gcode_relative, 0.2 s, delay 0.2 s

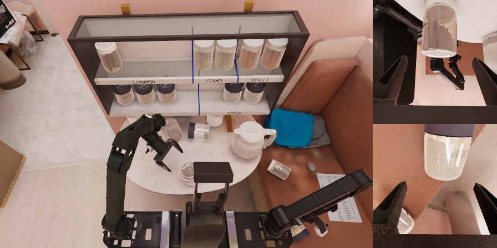R 52 -508 134, 0 -2 -100, -51 86 -2, 99. L 241 89 432, -34 -58 -74, 85 -52 3, 98. Camera -173 23 1320, 57 1 -82, -1 -100 -3

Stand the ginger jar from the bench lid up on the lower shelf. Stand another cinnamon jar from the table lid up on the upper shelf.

T1 G91 G1 X-3.8 Y1.4 Z-3.9 A0.5 B0.2 C-0.8 S99.2
T2 G91 G1 X-1.3 Y-2.3 Z-2.1 A-0.7 B1.5 C0.0 S99.6
